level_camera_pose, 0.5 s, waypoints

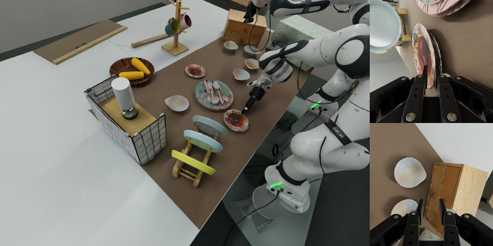R 474 464 1247, -1 83 56, -2 -56 83, 30. L 414 691 596, -55 46 -70, 29 89 35, 15. Camera 723, 9 81 58, 99 -11 0
R619616562499583556498444583030 L604673399445546430529589535015

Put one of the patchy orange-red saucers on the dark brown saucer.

R619616562499583556498444583029 L607672404444544429528590534015
